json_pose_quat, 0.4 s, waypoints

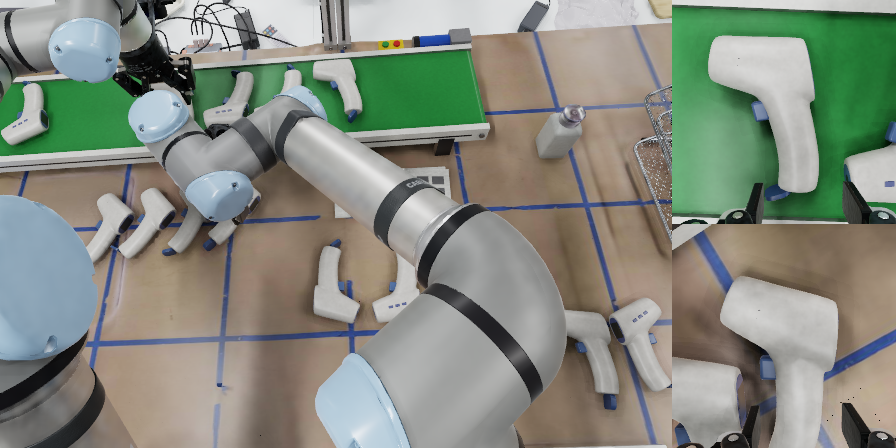R 550 237 49, -1 0 -100, -48 -88 1, 59. L 751 326 154, 4 -1 -100, 6 -100 2, 56. Camera 178 -13 815, 40 4 -91, -3 -100 -5
{"right": {"position": [0.550, 0.237, 0.049], "rotation": [0.002, 0.968, -0.250, -0.002], "gripper": 0.059}, "left": {"position": [0.751, 0.326, 0.154], "rotation": [0.008, 0.999, 0.029, 0.020], "gripper": 0.056}}

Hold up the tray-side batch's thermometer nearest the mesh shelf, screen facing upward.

{"right": {"gripper": 0.058}, "left": {"position": [0.751, 0.326, 0.162], "rotation": [0.007, 0.999, 0.029, 0.022]}}
